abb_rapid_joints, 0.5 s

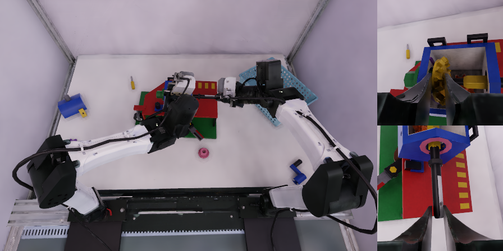R joints 11 81 65 -28 -49 -68, 346 -133 224, 33 83 -45, 88 -9 47, 13. L joints -57 95 67 9 -61 -3, 353 31 243, 98 9 -15, 6 -97 -24, 14. Camera -89 -10 837, 47 -2 -88, -2 -100 1
T_ROB_R: MoveAbsJ [10.7,81.4,65.5,-28.3,-49.0,-68.1], vmax, fine, tool0;
T_ROB_R: g_MoveTo 13.4;
T_ROB_L: MoveAbsJ [-56.8,95.4,66.7,8.7,-61.1,-3.2], vmax, fine, tool0;
T_ROB_L: g_MoveTo 13.8;

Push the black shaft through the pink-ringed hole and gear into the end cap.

T_ROB_R: MoveAbsJ [13.5,82.3,67.4,-28.4,-46.4,-64.2], vmax, fine, tool0;
T_ROB_R: g_MoveTo 0.0;
T_ROB_L: MoveAbsJ [-56.6,95.6,66.7,8.6,-61.1,-2.8], vmax, fine, tool0;
T_ROB_L: g_MoveTo 0.0;
